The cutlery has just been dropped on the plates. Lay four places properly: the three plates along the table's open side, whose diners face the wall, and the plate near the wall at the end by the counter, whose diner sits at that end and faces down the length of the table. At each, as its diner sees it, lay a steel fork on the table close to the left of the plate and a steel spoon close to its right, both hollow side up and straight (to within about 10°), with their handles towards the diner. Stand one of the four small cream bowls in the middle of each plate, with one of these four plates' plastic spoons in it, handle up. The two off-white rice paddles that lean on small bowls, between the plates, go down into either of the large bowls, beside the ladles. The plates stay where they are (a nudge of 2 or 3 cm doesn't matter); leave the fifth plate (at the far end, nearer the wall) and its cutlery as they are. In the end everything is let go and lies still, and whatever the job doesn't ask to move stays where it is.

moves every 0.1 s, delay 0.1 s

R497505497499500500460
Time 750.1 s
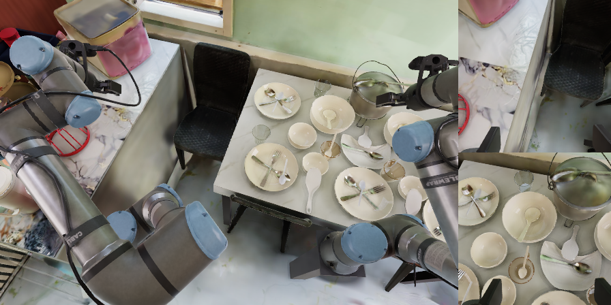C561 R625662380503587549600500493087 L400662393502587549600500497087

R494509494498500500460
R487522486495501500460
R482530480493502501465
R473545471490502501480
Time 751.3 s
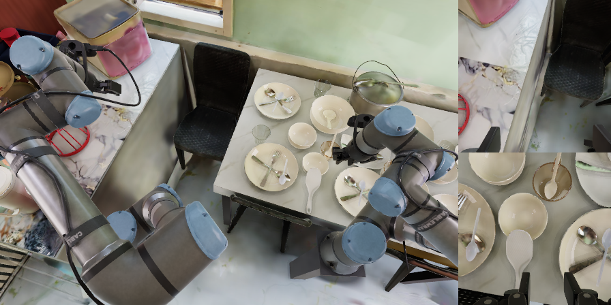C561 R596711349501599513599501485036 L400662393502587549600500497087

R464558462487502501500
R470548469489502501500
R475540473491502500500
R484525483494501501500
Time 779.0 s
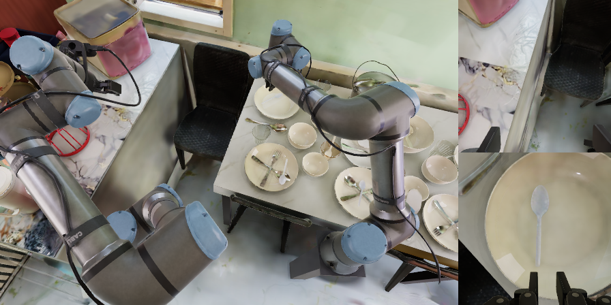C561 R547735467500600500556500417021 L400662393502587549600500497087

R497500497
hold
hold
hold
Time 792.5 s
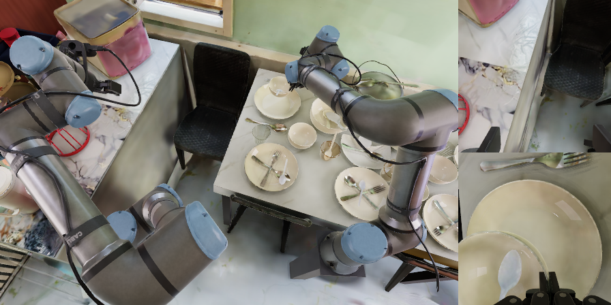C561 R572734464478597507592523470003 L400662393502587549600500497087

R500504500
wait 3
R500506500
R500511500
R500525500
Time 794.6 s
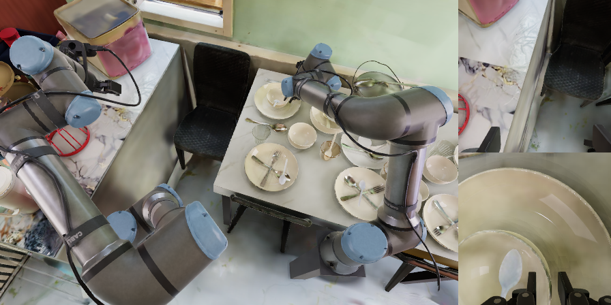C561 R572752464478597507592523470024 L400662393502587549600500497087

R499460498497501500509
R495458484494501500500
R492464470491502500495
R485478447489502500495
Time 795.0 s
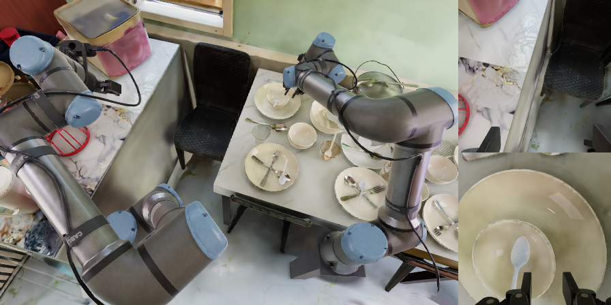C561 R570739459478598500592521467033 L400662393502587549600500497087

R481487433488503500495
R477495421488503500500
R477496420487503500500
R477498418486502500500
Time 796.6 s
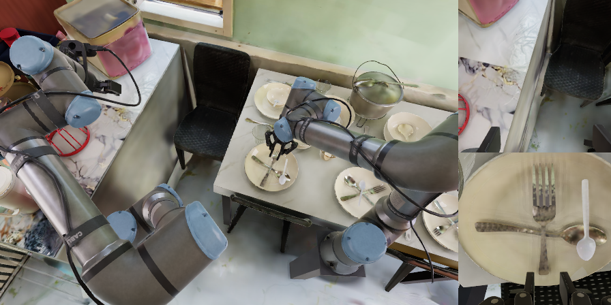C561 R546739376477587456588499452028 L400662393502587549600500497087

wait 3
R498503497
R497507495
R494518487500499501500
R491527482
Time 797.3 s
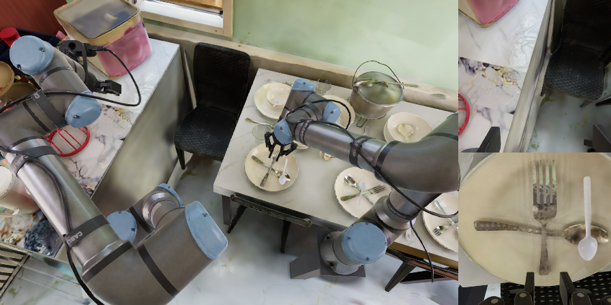C561 R545740374476587456588500453028 L400662393502587549600500497087

R489538475500498500500
R488542475
R491537479
R493530484
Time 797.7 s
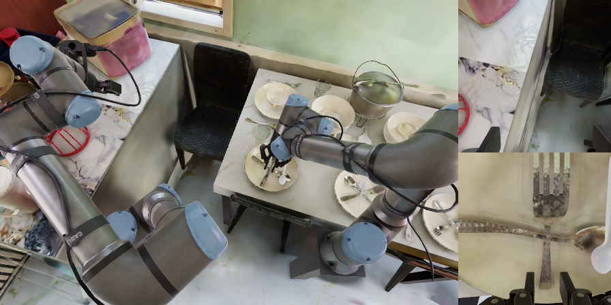C561 R540754365477587456589500454028 L400662393502587549600500497087

R496518491
R497514493
R499506497500500500473
R499503498500500500473
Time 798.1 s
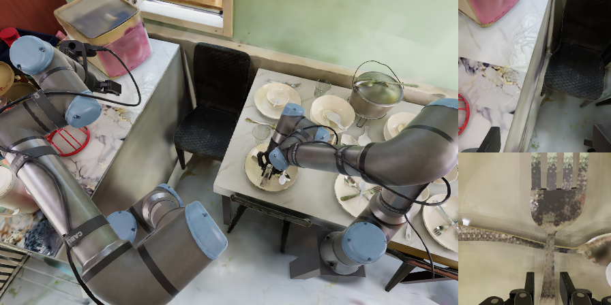C561 R539760363477587456589500454027 L400662393502587549600500497087

R500500500500500500473
R500500500500500500487
R500500500500500500487
R500500500500500500487
R500496500
R500492500
R500486500
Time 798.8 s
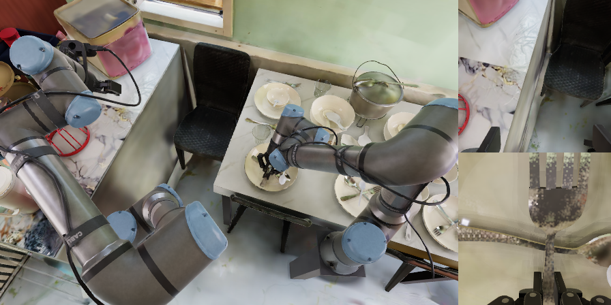C561 R539759362477587456589500454014 L400662393502587549600500497087

R499484501
R499479501 L506500500501502499460
R500475501 L513501500501504499460
R500477501504496503490 L530502499503509497460
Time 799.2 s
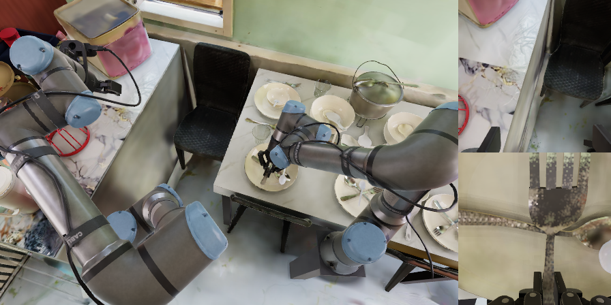C561 R539752363477587456589500454014 L402662393503587550600499495073

R500482501508491505490 L543504499504512497460
R500482501515483510490 L562505499506518495473
R500476501519478513490 L573506499506521494485
R500470502525471517490 L581507498507524493500
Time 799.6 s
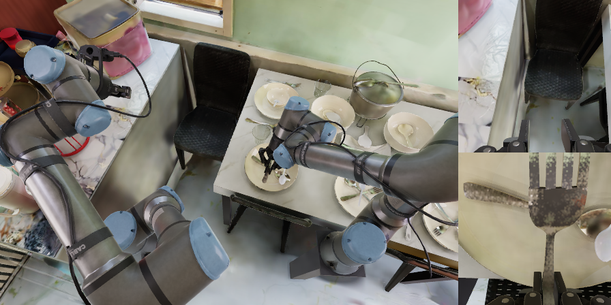C561 R539744363475590465595515471014 L422664392518583553597494476032

R500467503528468519490 L583509497507524493500
R501466505530466520490 L583511498508524493500
R501467508530467520490 L583513498508525493500
R503470512530467520490 L582516498508525493500
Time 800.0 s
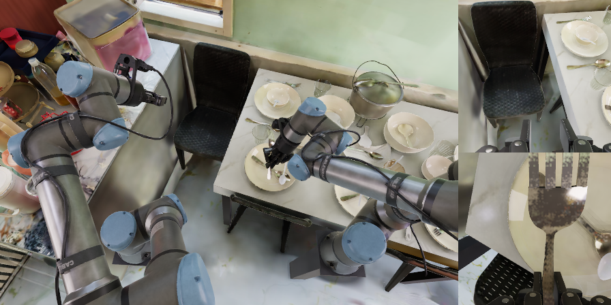C561 R539732364463592486590539520014 L451667391541576551584490447032

R504473515530466520490 L581518498508525493500
R507476519530466521490 L581520497508524492500
R507477521530466520490 L580521497507524492500
R509480526530467520490 L580524497507524493500
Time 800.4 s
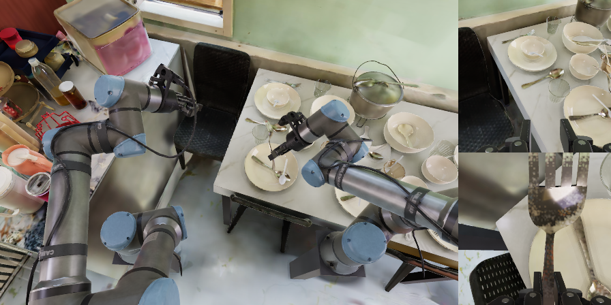C561 R541723371443582501559541569014 L481674389563566542563489423032

R509482528530467520490 L579526497507525493500
R511486529528468520490 L579529497508525493500
R510486528527469519490 L577530497507525493500
R509489525523475515490 L575531497507523493500
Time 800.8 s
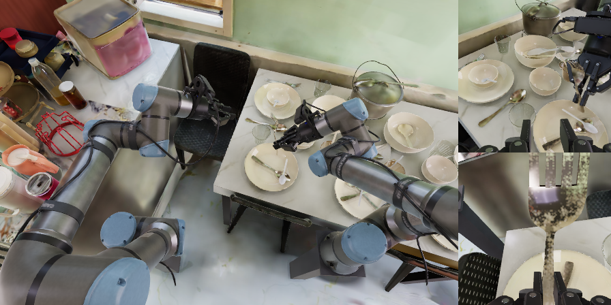C561 R544717380425566500517519597014 L509683388579556526535493407032

R507491521519480512490 L572531496507523493500
R505495513512487508490 L561526497506519494500
R503496509507491505490 L550522498505516495500
R502499504503496502490 L532514499503510497500
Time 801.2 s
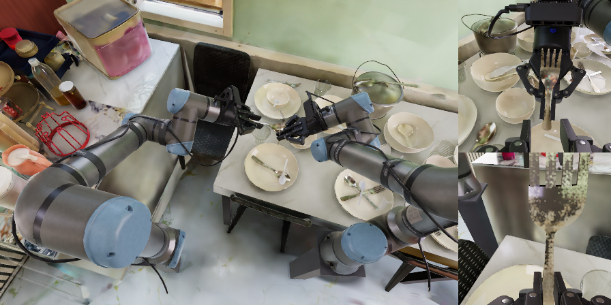C561 R546714386418557496496501600014 L532693386587549509511498401032

R501499502 L521509499502507498500
L509503500501503500500
L504501500
hold
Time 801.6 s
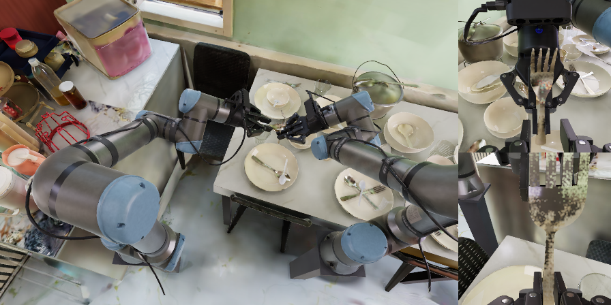C561 R547714386417556495494500600014 L537696386588547504505500400032

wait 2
L503502501
L507504501
L517510502
L524515503
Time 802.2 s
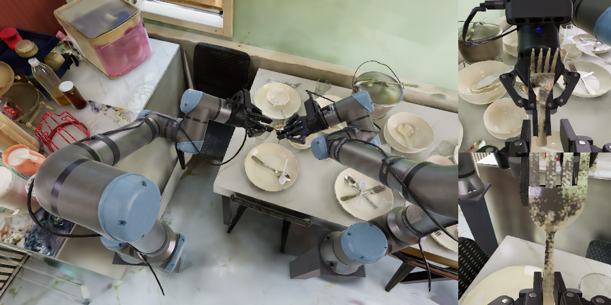C561 R547714386417556496494500600014 L539697386588547504505500400032

L527516503
L523514503
L516510502
L511508502
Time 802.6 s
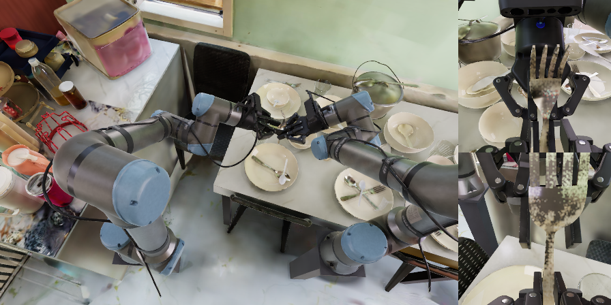C561 R547714386417556496495500600014 L548702387588547504505500400032

L505503501500500500468
L503501501500500500468
L500500500500500499468
L500500500500500499483
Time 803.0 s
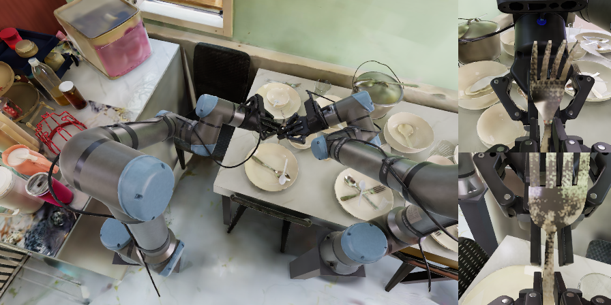C561 R547714386417556496495500600014 L549703387588547504505500400010

L500500500500500500490
L500500500500500500490
L500500500500500500490
hold
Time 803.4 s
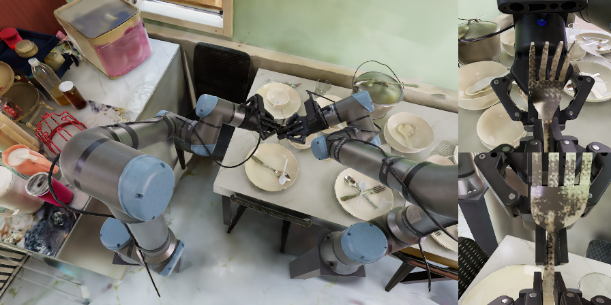C561 R547714386417556496495500600014 L549703387588547504505500400010

hold
hold
R500500500500500500523
R500500500500500500523
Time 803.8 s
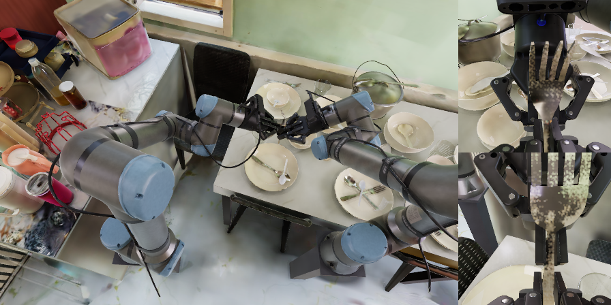C561 R547714386417556496495500600014 L549703387588547504505500400010

R500500500500500500523
R500500500500500500513
R504497501
R508494501
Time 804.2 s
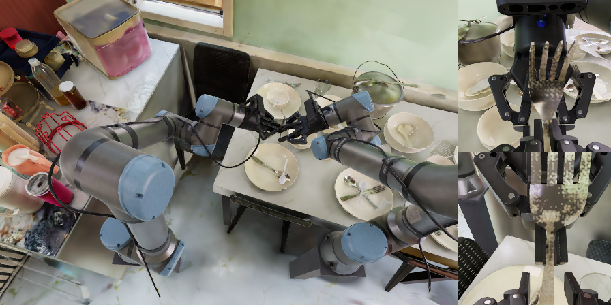C561 R547714386418556495495500600036 L549703387588547504505500400010

R521487502
R531481501
R550483499498508498500 L497502500498498503490
R561488495495515496500 L494504500496496505490
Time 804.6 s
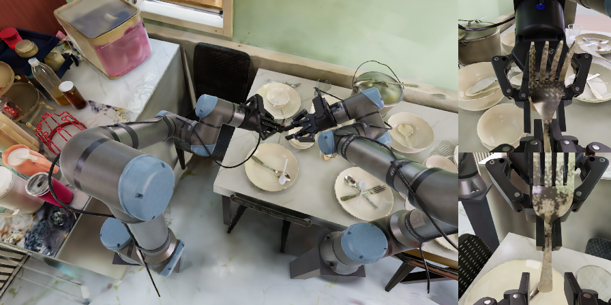C561 R557709386418557496496501600036 L549703387588547504505500400010

R573497490492523494500 L485506499491492511490
R575500488491524494500 L478507499488489515490
R577503486491526493500 L467511498482484523490
R577503487491525493500 L461513498479481528490
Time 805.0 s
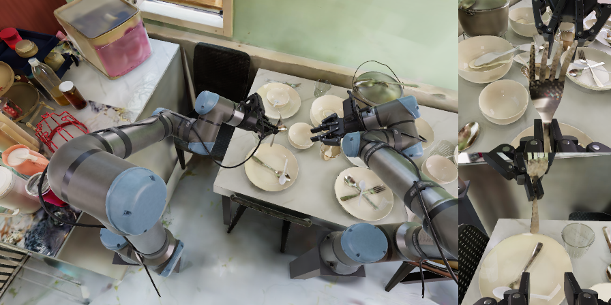C561 R583708382424563514526510596036 L541707387577564507519487403010

R577504486491526493500 L457516498475478531490
R577504487491525494500 L456517498475477532490
R576504484491526493500 L458521497474476532490
R576505482491526493500 L460523497474477533490
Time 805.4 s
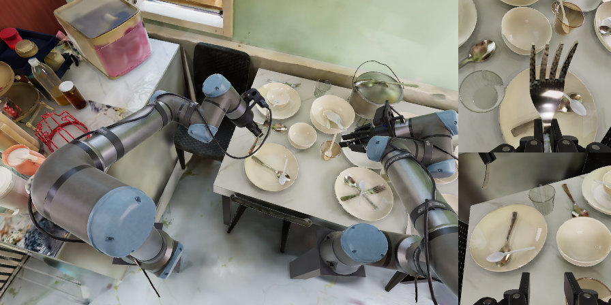C561 R611710376436571528555518581036 L525713386543590500554475420010

R573507475491527492500 L465528497473477533490
R571508471491528493500 L468531497474477533490
R565511461490528492500 L474534497475478532490
R561514456490529493500 L478534497476479530490
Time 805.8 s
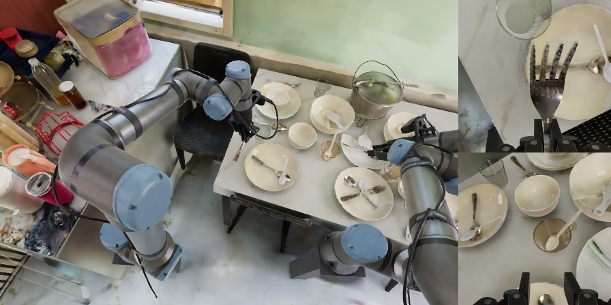C561 R637713365455580538581519555036 L513724386506597476583482448010

R554518447490528492500 L485530498480483525490
R549519443490529493500 L489525498484485520490
R541521437490527492500 L494516499491491512490
R535522435490527493500 L497510500494494508490
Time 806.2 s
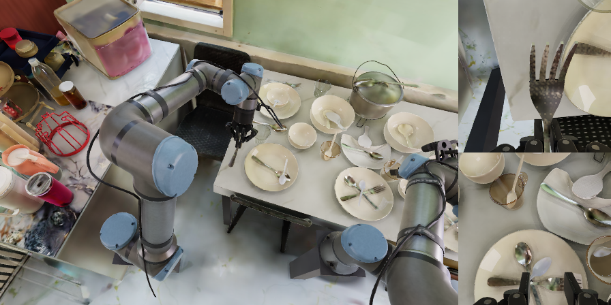C561 R654719345477589540597516521036 L509734385486589456594498467010

R530523432491526493500 L499504500498498503490
R528523430491526494500 L500502501
R526522432491525493500
R524522434491524494500
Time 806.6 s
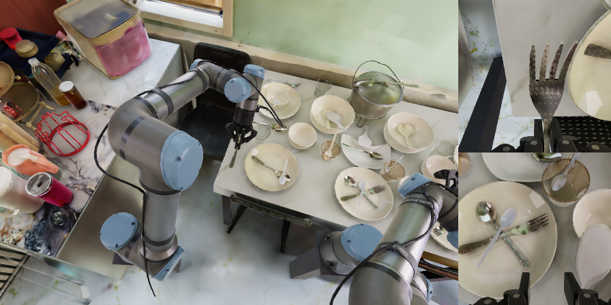C561 R664727320496594533599508487036 L508735385485587454595500469010

R520518446493519495500
R517515455495516496500
R511509472497510497500
R507507481498507498500
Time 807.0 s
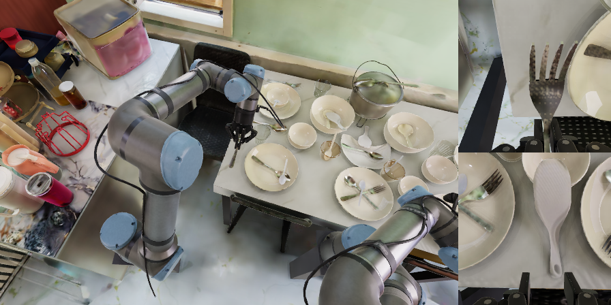C561 R670733302508596525594501466036 L508735385485587454595500469010

R503502493499503499500
R501501497
R500500500
hold
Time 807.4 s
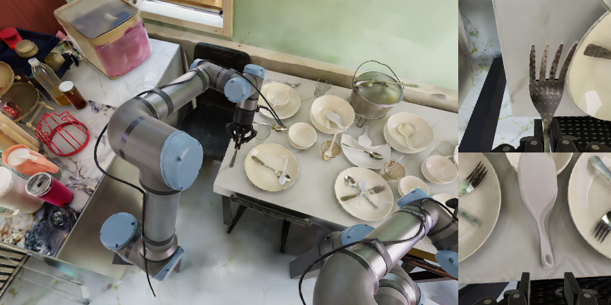C561 R671734301509597524593500464036 L508735385485587454595500469010

hold
L500505500
L500510500
L500525500501500500490
L500537500501500500490
L499549500502500500490
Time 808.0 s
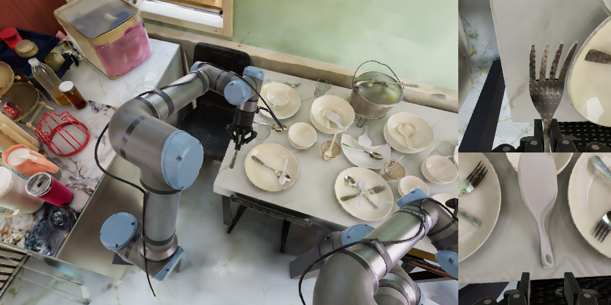C561 R671734301509597524593500464036 L509741386486588455595500469010

L499553500
L499546499
L499536499
L499523499
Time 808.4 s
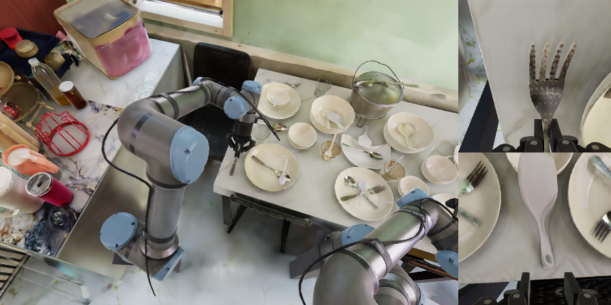C561 R671734301509597524593500464036 L509757386486589457595500469010

L499518498
L499509499500500500514
L499505498500500500509
L499502499500500500509
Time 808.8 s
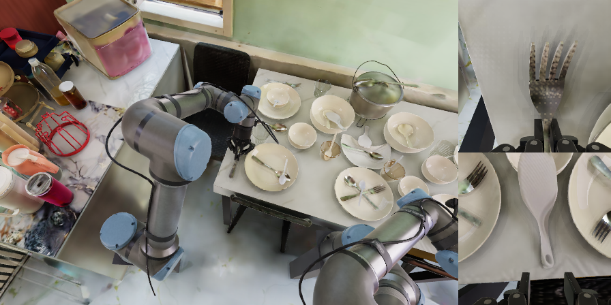C561 R671734301509597524593500464036 L508761386486589457595500469016

hold
hold
hold
hold
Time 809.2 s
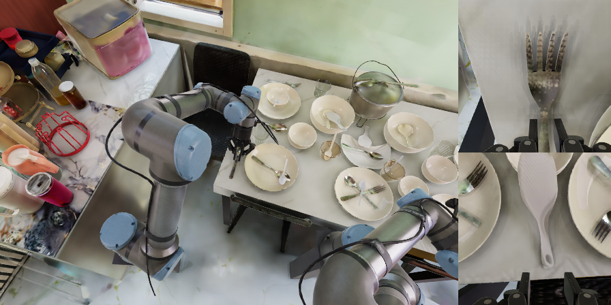C561 R671734301509597524593500464036 L508761386486589457595500469019

R501506501500498500500 L500494500
R502511502500497500500 L500489500
R505526506500493500500 L500472500501500500500
R508536510500490500500 L500460500502500499500
R508551513500490500500 L492441501507500498500
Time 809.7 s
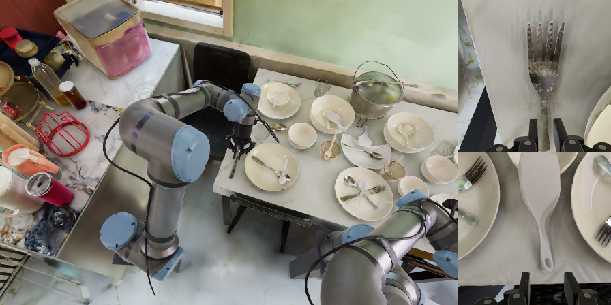C561 R672741302508597525596500471036 L508753386486589458595500469019

R508555515500492500500 L483432501511500497500
R504549513500496501500 L463431501513500496500
R503538510 L451437500513500496500
R500523506 L442444500512500496500
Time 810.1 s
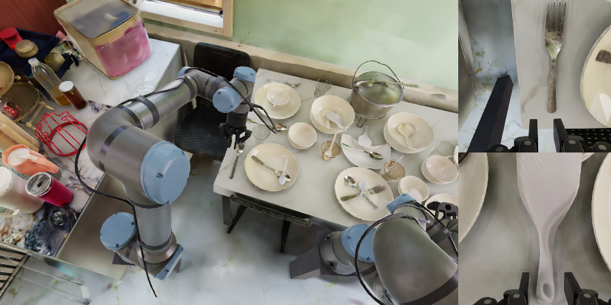C561 R675759307506597525597500478036 L497730386491595470595500469019

R500517504 L443446501513500497500
R500507502500500500464 L451456501510500497500
R500503501500500500464 L459464500508500498500
R500499501500500500465 L475477500505500498500
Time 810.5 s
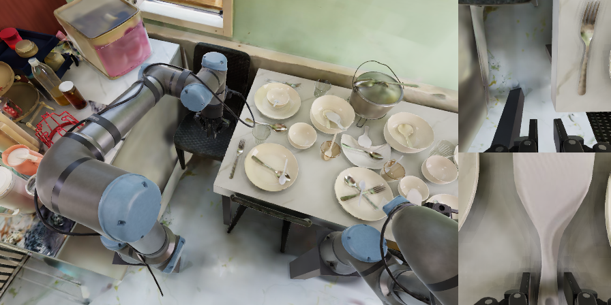C561 R675763308505597525597500478020 L479713387495599484595500469019

R500499500500500500481 L483485500503500499500
R500499500500500500483 L493495500
R501499500500500499483 L497498500
R501499500500500500483
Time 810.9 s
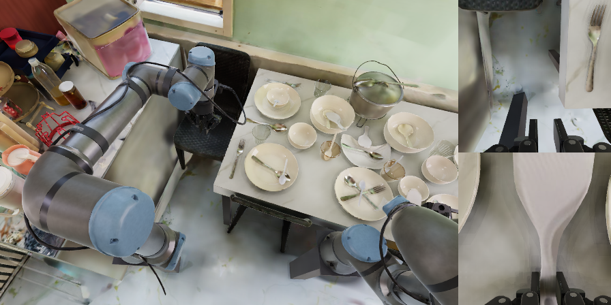C561 R675763308505597525598500478018 L475709387496599486595500469019

hold
hold
hold
hold
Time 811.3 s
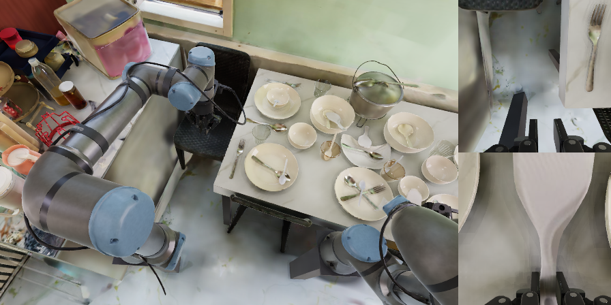C561 R675763308505597525598501478018 L475709387496599486595500469019

R500496500
R500493500
R500489501
R501487501
R501479501
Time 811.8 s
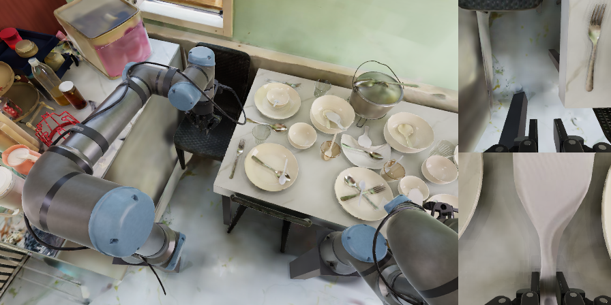C561 R675760308505597525598501478018 L475709387496599486595500469019

R501473500
R500458504
R501449507
R502444524497502500490
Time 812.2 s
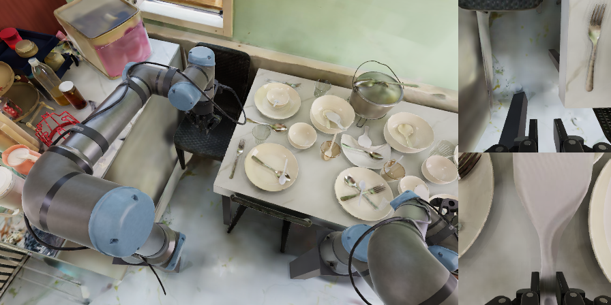C561 R675746309505597525598501478018 L475709387496599486595500469019

R503449537493505502490
R504459558490508503490
R505466566489509504490
R505480575488509505490
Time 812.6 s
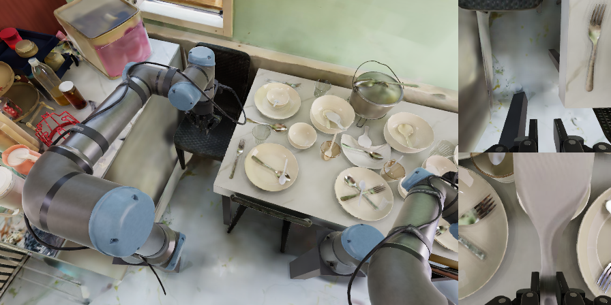C561 R677731326503599515595502470018 L475709387496599486595500469019

R505486577488508505490
R505496578488508505490
R504498578489508504490
R504501578488509504490
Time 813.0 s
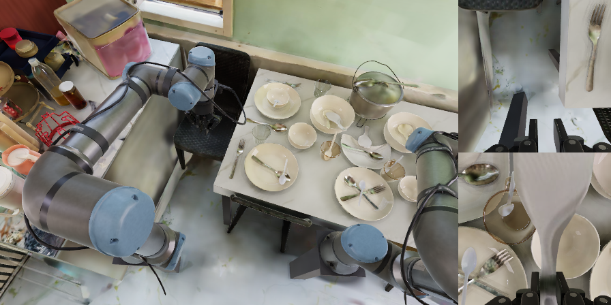C561 R679727354497600500592503460018 L475709387496599486595500469019

R504501578488509504490
R504501576489508504490
R504501573490508504490
R502500560491506504490
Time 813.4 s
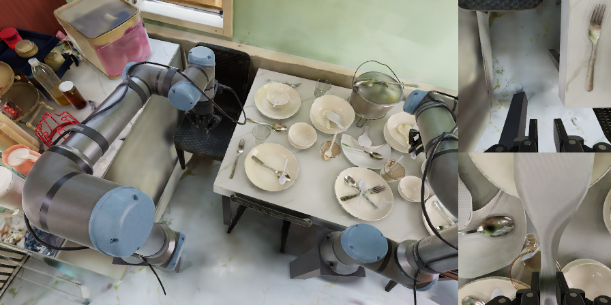C561 R681727382491599487587501450018 L475709387496599486595500469019

R502501549492505503490
R501501531495503502490
R501501522497503501490
R500500509
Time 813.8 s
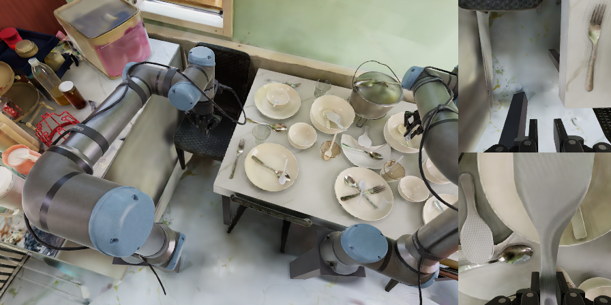C561 R683727395487597481584500446018 L475709387496599486595500469019

R499500504
hold
hold
R500503500497500502490
R500505501494500504490
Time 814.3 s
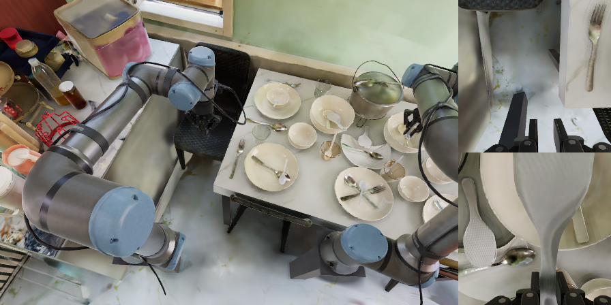C561 R682727396487597480583500445018 L475709387496599486595500469019

R502512502487499509490
R504517502481500512490
R505519502479500513490
R504517502481500511490
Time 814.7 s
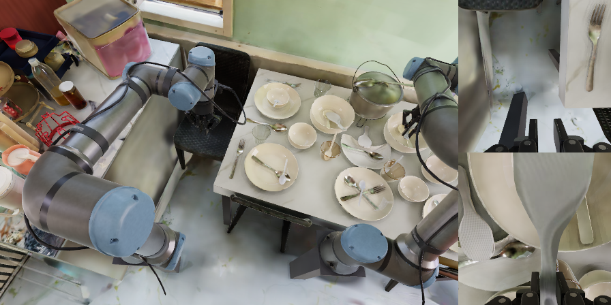C561 R683732397474588461584500445018 L475709387496599486595500469019

R503515501489500507490
R502516501495500503490
R501514500
R500513500
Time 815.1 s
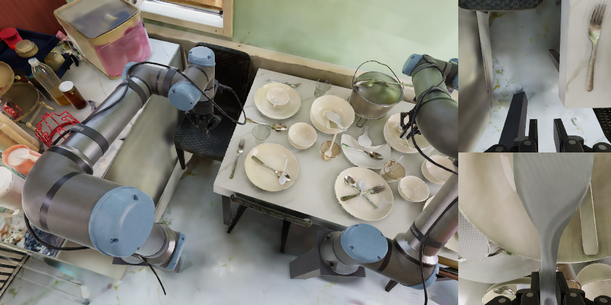C561 R684737397469582453584500445018 L475709387496599486595500469019

R500508500499500500514
R500504499499500500509
R500501500500500500509
hold
